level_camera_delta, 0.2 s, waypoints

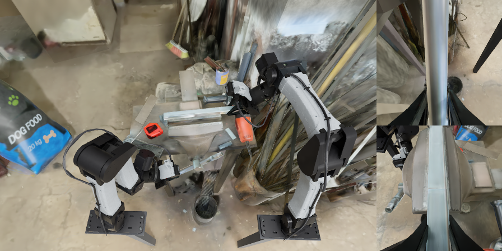R 141 658 457, -73 68 -7, -10 0 100, 19. L -61 926 322, 75 61 26, 23 13 -97, 25. Camera 892, -1 86 52, 100 1 0

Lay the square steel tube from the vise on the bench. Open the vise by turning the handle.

R497500512499504500481 L497499499500500505475
